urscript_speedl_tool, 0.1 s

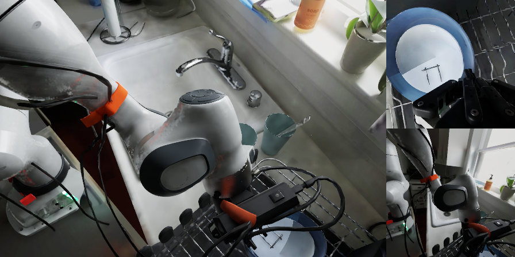R 110 592 127, 28 86 -42, -90 8 -43, 3. Camera 932, 0 82 58, 100 0 0

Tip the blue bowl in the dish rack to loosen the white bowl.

speedl(in_tool([0.020, -0.001, -0.019, -0.06, 1.06, -0.21]), a=5)
rq_move(254)
